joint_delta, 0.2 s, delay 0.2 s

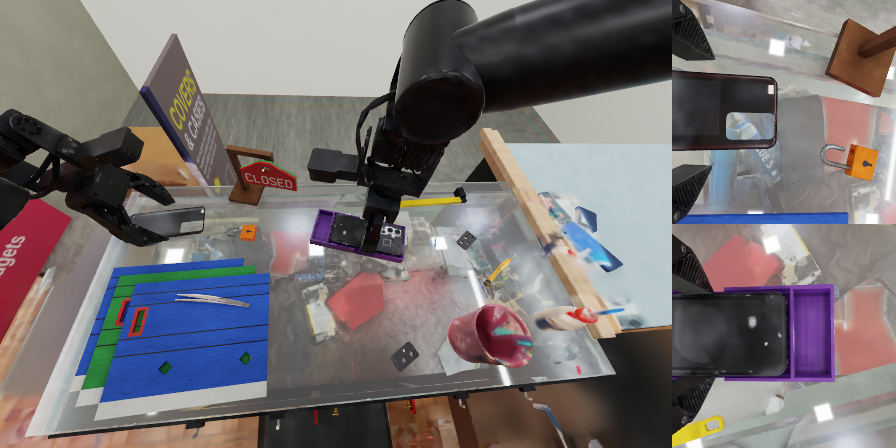R joints 67 -158 -58 -101 -96 62 7, 402 -94 194, -1 0 -100, 96 -27 -1, 72. L joints -31 60 -30 -96 -5 26 -82, 454 336 179, 4 -34 -94, -99 -12 0, 91. Camera 164 26 656, 50 -10 -86, -8 -99 7

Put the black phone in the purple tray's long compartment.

R515496505507505492493492 L497502498501501500500479
